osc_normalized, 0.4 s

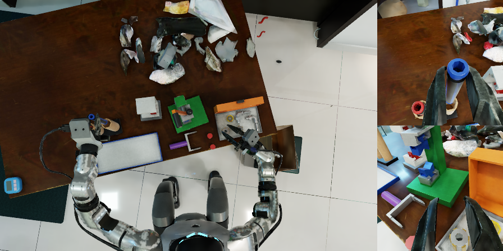R 349 -142 106, 65 75 -13, 73 -66 -18, 26. L 396 291 291, 91 0 -41, 0 -100 -1, 18. Camera 261 5 1189, 10 -1 -99, -5 -100 0

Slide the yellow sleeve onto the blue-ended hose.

[0.000, 0.000, 0.000, 0.000, 0.000, 0.000, 0.31, -0.031, -0.080, 0.042, 0.008, 0.008, -0.125, 1.00]
